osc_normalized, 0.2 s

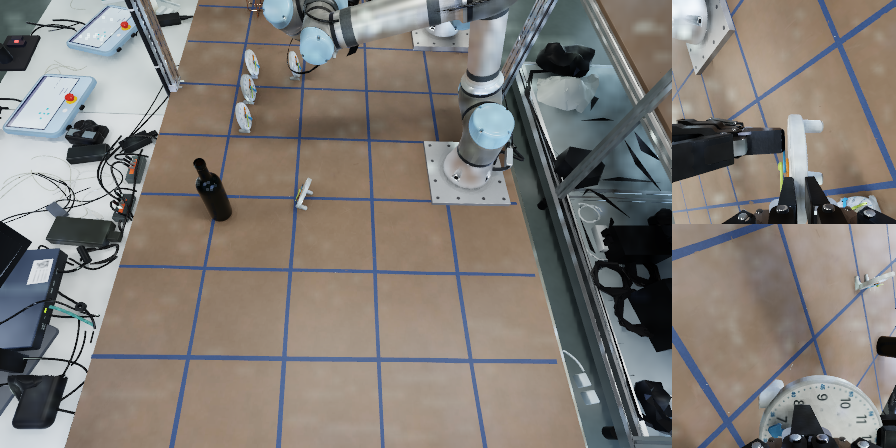R 442 -9 198, 30 64 -70, 30 64 71, 0. L 487 39 231, -30 -64 -71, 29 65 -70, 10. Camera 449 1126 1008, -3 -48 -88, -100 -2 4

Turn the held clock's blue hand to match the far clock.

[0.023, -0.027, -0.013, 0.000, 0.000, 0.000, 1.00, 0.000, 0.000, 0.000, 0.000, 0.000, 0.000, 1.00]
